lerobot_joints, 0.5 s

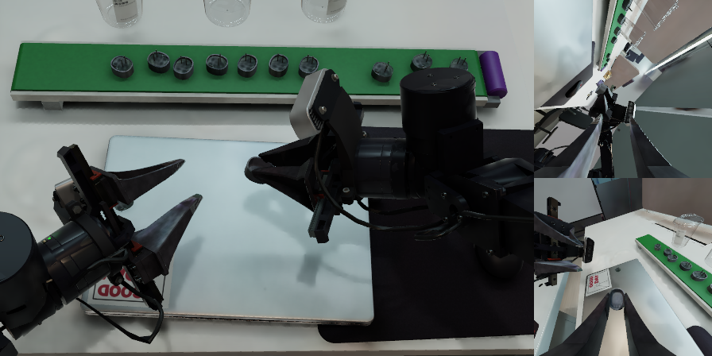R joints 19 91 51 5 -48 -18, 333 -41 143, 24 90 -37, 92 -33 -20, 23. L joints -37 76 22 49 11 -128, 292 43 177, 67 -74 -10, 53 38 76, 40. Camera -2 -4 724, 48 -5 -87, -2 -100 5
{"right_j1.pos": 19.3, "right_j2.pos": 91.0, "right_j3.pos": 51.0, "right_j4.pos": 5.5, "right_j5.pos": -48.4, "right_j6.pos": -17.7, "right_grip.pos": 26, "left_j1.pos": -37.4, "left_j2.pos": 75.7, "left_j3.pos": 22.3, "left_j4.pos": 49.3, "left_j5.pos": 10.8, "left_j6.pos": -127.8, "left_grip.pos": 45}

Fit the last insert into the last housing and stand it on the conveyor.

{"right_j1.pos": 17.3, "right_j2.pos": 97.1, "right_j3.pos": 61.8, "right_j4.pos": -23.4, "right_j5.pos": -49.2, "right_j6.pos": -52.9, "right_grip.pos": 0, "left_j1.pos": -27.2, "left_j2.pos": 73.8, "left_j3.pos": 28.6, "left_j4.pos": 27.2, "left_j5.pos": 26.7, "left_j6.pos": -56.2, "left_grip.pos": 46}
